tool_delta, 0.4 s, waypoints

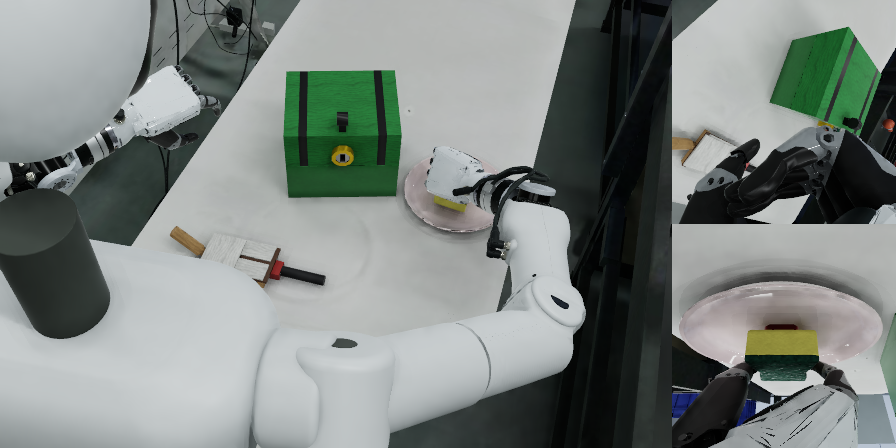R 209 907 831, 29 71 64, -91 -1 42, 38, tips 9 99 191, 8 166 201, -6 116 148, -24 121 145, -43 126 152. L -199 721 786, 51 79 33, 71 -61 36, 41, tips 36 98 188, 39 169 198, 43 120 148, 60 122 142, 74 130 132. Camera 938, 0 77 63, 100 0 0

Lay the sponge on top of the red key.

R501499501500500499524t500494500i501507501 L500500500500500500504t500501500i500500500
